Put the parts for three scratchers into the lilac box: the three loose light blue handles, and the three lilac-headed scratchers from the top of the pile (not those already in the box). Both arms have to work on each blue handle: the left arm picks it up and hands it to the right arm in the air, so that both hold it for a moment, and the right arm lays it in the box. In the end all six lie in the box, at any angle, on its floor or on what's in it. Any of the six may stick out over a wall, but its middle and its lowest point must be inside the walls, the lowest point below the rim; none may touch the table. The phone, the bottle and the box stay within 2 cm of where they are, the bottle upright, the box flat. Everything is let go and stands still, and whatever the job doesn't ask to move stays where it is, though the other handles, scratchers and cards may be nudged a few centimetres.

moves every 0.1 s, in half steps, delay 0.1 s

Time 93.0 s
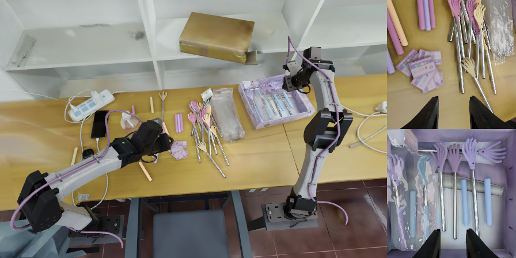C562 R605704412488591541597501525022 L471703341541576551587452501027

hold
hold
hold
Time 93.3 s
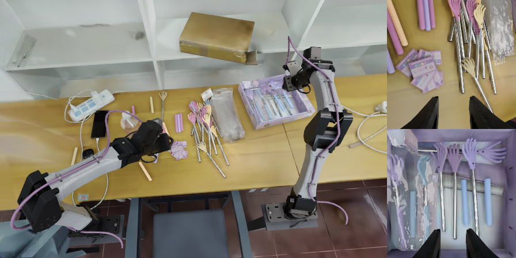C562 R605704412488591541597501525022 L471703341541576551587452501027

done
